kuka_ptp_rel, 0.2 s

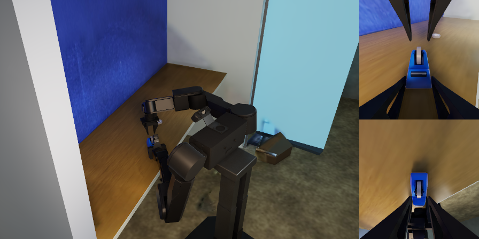R joints -81 12 91 -61 -112 -77 67, 655 -94 84, -10 6 -99, -48 -88 0, 36. L joints 13 0 -35 92 6 7 -35, 588 -56 23, 81 -45 -37, -48 -88 0, 54. Torso joints 102. Base. Camera -512 927 1230, 56 -61 -56, -74 -68 0

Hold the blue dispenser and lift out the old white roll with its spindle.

R: PTP_REL {A1 0.61, A2 0.00, A3 -0.26, A4 0.43, A5 0.00, A6 0.21, A7 -0.22}
R: GRIP(36.5)
L: GRIP(50.2)
